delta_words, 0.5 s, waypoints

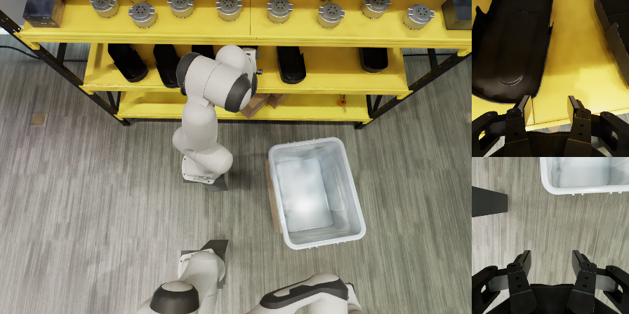R 321 958 -292, -1 100 0, 99 1 11, 50. L 77 1127 727, 16 88 45, 98 -9 -17, 44. Camera 1648, 0 97 23, 100 0 0

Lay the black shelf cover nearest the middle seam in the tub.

R right 3 tipaway 0 open 1 L right 6 down 3 away 35 tipaway 6 cw 8 tipleft 3 open 1
